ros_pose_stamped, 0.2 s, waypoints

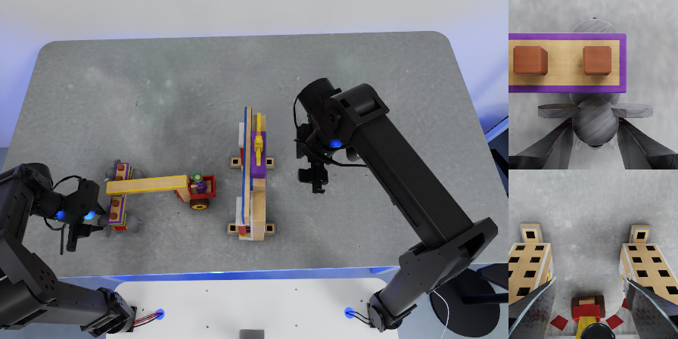R 301 -111 197, 1 26 -97, -100 3 0, 52. L 223 375 53, 0 -34 -94, -100 -3 1, 34. Camera 5 -8 847, 41 0 -91, -1 -100 0
right_pose: {position: {x: 0.3007, y: -0.1110, z: 0.1967}, orientation: {x: -0.691, y: 0.711, z: 0.091, w: 0.094}}
right_gripper: {position: 0.0519}
left_pose: {position: {x: 0.2228, y: 0.3748, z: 0.0534}, orientation: {x: 0.708, y: -0.684, z: 0.123, w: 0.124}}
left_gripper: {position: 0.0335}

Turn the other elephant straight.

right_pose: {position: {x: 0.3010, y: -0.1108, z: 0.1970}, orientation: {x: -0.691, y: 0.711, z: 0.090, w: 0.094}}
right_gripper: {position: 0.0515}
left_pose: {position: {x: 0.2228, y: 0.3738, z: 0.0536}, orientation: {x: 0.708, y: -0.684, z: 0.123, w: 0.124}}
left_gripper: {position: 0.0484}
